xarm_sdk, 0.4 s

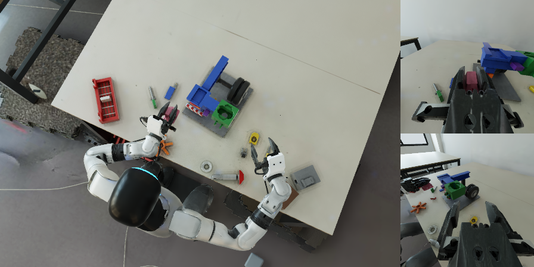R 333 -253 222, 73 65 -20, 66 -75 0, 57. L 347 85 153, 100 -3 2, -3 -99 11, 26. Camera 27 -169 1398, 21 9 -97, 41 -91 0
right.set_servo_cartesian([333.5, -252.7, 222.2, -178.7, -78.6, 40.1])
right.set_gripper_position(572)
left.set_servo_cartesian([346.6, 84.5, 152.8, 78.3, -83.7, 99.9])
left.set_gripper_position(262)

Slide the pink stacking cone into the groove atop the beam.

right.set_servo_cartesian([333.5, -252.5, 222.2, -178.5, -78.6, 40.0])
right.set_gripper_position(576)
left.set_servo_cartesian([359.0, 19.4, 205.9, 24.4, -89.3, 147.8])
left.set_gripper_position(0)
